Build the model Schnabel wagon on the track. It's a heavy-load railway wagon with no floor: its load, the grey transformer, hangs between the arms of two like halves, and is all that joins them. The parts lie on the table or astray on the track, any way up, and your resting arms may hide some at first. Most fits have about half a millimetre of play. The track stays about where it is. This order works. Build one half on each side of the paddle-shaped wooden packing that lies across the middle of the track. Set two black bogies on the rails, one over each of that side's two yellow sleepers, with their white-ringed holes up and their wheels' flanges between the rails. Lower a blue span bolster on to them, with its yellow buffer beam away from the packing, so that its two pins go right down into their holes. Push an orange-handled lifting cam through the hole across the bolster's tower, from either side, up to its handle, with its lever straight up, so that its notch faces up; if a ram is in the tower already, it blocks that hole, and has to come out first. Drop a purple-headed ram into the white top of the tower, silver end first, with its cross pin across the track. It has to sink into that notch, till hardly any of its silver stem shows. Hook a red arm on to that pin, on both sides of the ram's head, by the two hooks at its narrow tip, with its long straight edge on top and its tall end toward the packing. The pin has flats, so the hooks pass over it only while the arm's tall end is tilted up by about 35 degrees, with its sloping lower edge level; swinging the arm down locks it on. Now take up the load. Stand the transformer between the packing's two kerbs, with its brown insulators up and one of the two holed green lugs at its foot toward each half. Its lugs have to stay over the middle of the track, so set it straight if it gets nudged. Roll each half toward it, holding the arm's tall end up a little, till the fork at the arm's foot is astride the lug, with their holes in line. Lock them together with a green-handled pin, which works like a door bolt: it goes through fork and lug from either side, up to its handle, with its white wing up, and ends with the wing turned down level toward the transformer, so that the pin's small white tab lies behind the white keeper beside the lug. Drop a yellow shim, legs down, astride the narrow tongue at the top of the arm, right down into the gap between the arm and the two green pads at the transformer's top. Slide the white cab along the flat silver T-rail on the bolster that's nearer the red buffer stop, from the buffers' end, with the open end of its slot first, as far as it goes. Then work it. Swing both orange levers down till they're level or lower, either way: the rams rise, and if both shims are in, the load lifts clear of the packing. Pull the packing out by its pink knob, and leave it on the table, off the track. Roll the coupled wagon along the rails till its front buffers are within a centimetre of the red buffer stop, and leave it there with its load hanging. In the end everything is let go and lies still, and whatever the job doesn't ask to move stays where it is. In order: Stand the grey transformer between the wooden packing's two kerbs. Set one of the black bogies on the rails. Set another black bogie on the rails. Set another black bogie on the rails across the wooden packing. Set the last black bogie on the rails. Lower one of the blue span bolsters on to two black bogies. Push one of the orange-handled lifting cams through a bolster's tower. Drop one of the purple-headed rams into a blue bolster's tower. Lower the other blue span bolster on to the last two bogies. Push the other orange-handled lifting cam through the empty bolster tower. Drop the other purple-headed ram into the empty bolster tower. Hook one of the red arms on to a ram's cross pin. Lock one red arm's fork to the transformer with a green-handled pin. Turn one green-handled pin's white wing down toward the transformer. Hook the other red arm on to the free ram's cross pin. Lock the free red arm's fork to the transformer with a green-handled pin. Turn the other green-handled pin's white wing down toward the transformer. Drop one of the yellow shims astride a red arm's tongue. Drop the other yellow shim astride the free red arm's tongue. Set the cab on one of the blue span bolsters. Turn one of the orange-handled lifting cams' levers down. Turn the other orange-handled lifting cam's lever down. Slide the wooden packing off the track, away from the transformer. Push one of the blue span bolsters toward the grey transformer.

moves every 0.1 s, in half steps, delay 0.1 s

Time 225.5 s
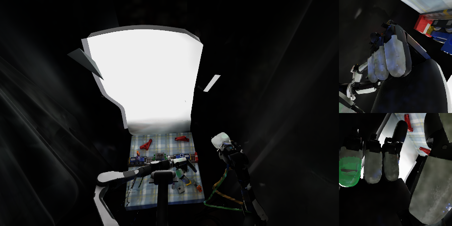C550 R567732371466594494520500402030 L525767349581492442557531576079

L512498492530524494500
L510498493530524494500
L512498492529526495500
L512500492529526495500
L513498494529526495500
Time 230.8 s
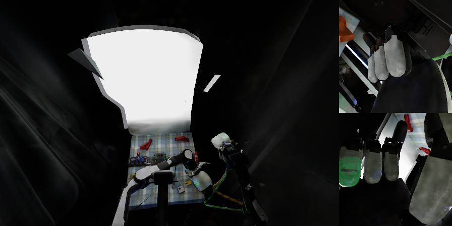C550 R567732371466594494520500402030 L538779337476594475559493419047

L502512499
L502512499
L502514499
L499516498
L500512500
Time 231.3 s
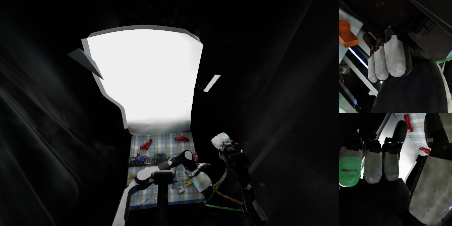C550 R567732371466594494520500402031 L538782337476594475559493419047

L502506499
hold
hold
hold
hold
L500498500502500499462
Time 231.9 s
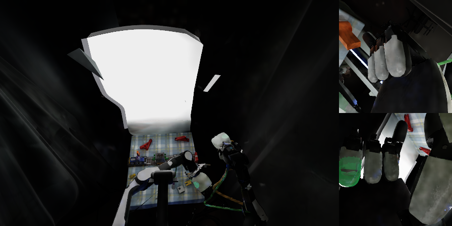C550 R567732371466594494520500402031 L538783337476594475559493419047

L500500500500500500462
L500500500500500500474
L501498502500500500492
L501498502500500500492
L500500500500500500492
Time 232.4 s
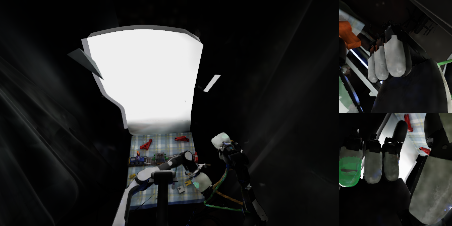C550 R567732371466594494519500402031 L538783337476594475559494419019

hold
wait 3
R510500511492498506518 L501470502
R522502522484496513518 L501440502
R521500521487498509515 L504444504
R502502521487498509525 L502438513505498488490
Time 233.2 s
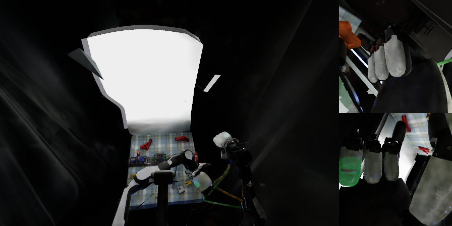C550 R570734373461591486520494402041 L539776337475594475558494419019

R485508523484496513523 L493436517509496487490
R485512528482498513518 L487426522510496484490
R492508520487498506511 L492444520507496487490
R482518522484498508521 L487450524504486487490
R468530529479496515519 L483446533504478482490
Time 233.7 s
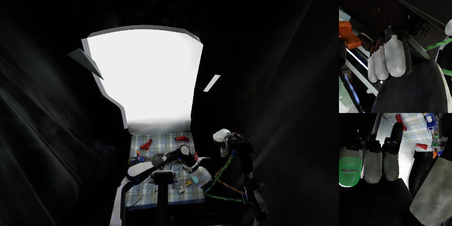C550 R567737377453584474524484404062 L538763340486597480561492422019

R473526527481498512515 L483454529504480485490
R471532528484498508523 L483460533503478487490
R462544530483496511520 L485466532501476488490
R462548528483496511515 L487470527501478488490
R462552528484498508513 L486470530501476488490
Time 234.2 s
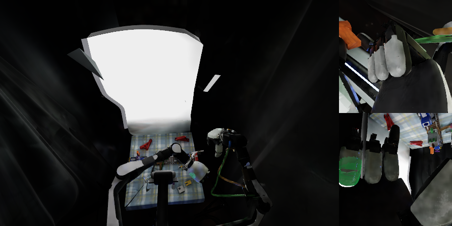C550 R559746383444573461529473408083 L535754347501598480573486433019

R460558527486498507510 L484474530498474487490
R458558523486496507508 L486476530498474487490
R457560521489498505506 L484480530497472490490
R459564521491498504505 L483484529496472491490
R460566518491498504505 L484486526496474491490
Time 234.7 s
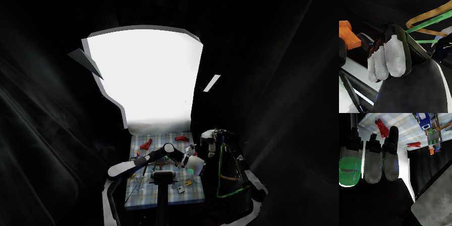C550 R550759388440565453532466412089 L533749353514597480584477451019

R462566517492498502500 L485488528495474494490
R461570515494498501500 L485488528495474494490
R460568513495498503500 L487488527495474494490
R459570512 L484490526495474494490
R462572512 L485492528495472494490
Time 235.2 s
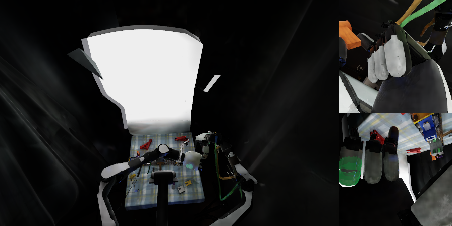C550 R543774392438561450534463413090 L530746360525595480591470470019

R462570510 L486494525495474494490
R473544504 L484492530492470493490
R485520501 L482492536490464494490
R493506499 L480494541490460494490
L480496541490460494490
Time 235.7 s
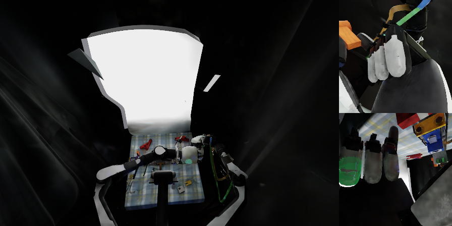C550 R537783393438560449534463414090 L527744368536592482593464498019

L479498539489462496490
L480500541489462496490
L485498541489462496490
L487498538487462497490
L485500541487462497490
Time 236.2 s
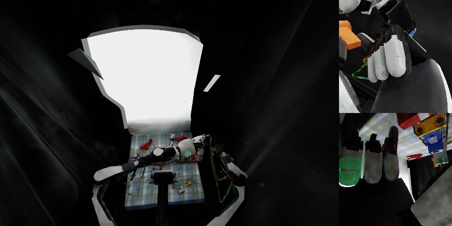C550 R538783393439561449534462414090 L523744378544589486587462532019

L484502544488460499490
L486504543488460499490
L488506539487462500490
L488508539487464502490
L489510541488462504490
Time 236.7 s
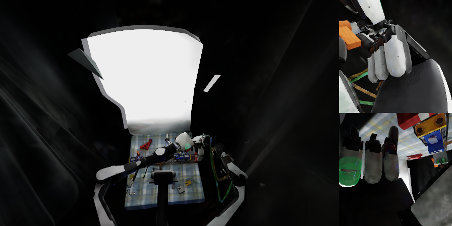C550 R538783393439561449534462414090 L519746387548587491571468562019

L489512541488462504490
L492514538487464504490
L493516535487464504490
L494518537487464504490
L495526534486464507490
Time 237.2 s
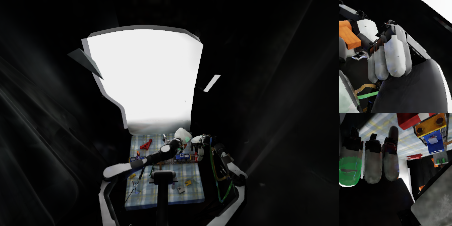C550 R538783393439561449534463414090 L515750397546589496549479585019

L494530532486462507490
L495534531487462509490
L496536529487464509490
L497542526487464509490
L499548525487464509490
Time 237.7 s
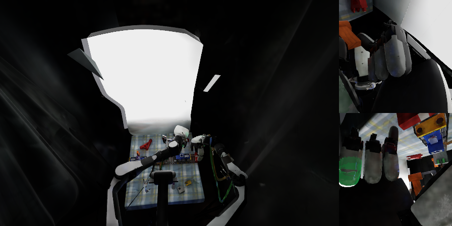C550 R538783393439561449534463414090 L512758405541591499520491598019

L501552520489466510490
L504548513491472509490
L506540508492478506490
L506526504496486504490
L506520499497492504490
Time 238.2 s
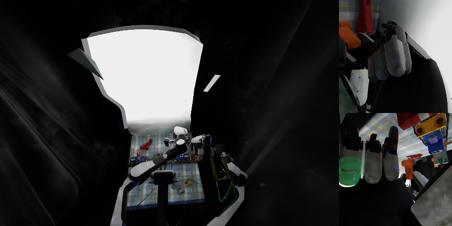C550 R538783393439561449534463414090 L511768409536593501499500600019

L504520496
L504520494500498500490
L500520496500496500490
L497518495
L502516495499498503490
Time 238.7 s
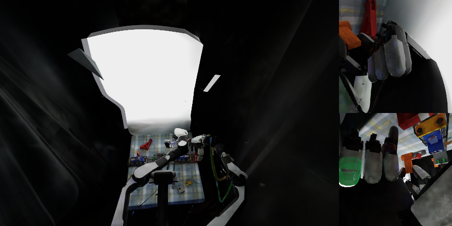C550 R538783393439561449534463414090 L511772408535594502496500600019

L500514496
L503510496
L502506499
hold
hold
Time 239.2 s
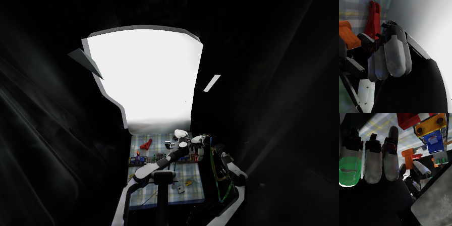C550 R538783393439561449534463414090 L511774407534594501495500600019

hold
hold
L502500495505502502490
L503498487510504502490
L504502485505506502490
L502504490
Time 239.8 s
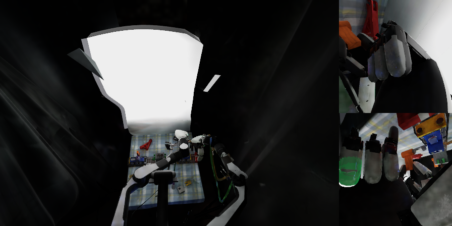C550 R538783393439561449534463414090 L513774406534594505498496600019

hold
L496500500
L496500500
L496500502
hold
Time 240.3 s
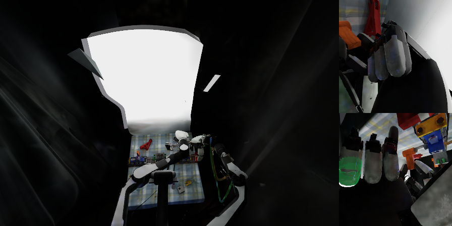C550 R538783393439561449534463414090 L512774406534594505498496600019

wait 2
L499502498
L498502496
L496502491
L497502486
L497500490
hold
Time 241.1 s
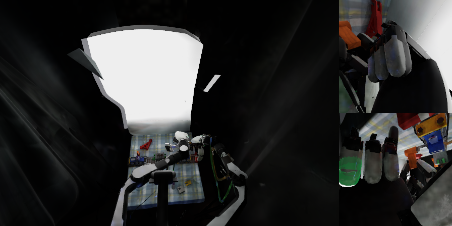C550 R538783393439561449534463414090 L512774404534594504498496600019

hold
hold
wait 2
L499500494
L499500485
L500502482
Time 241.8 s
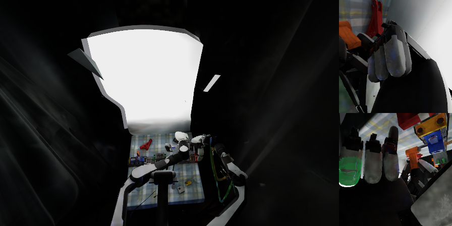C550 R538783393439561449534463414090 L511774403533594505497496600019

L502502481
L502500486
L502500486
L502502486
L500502487
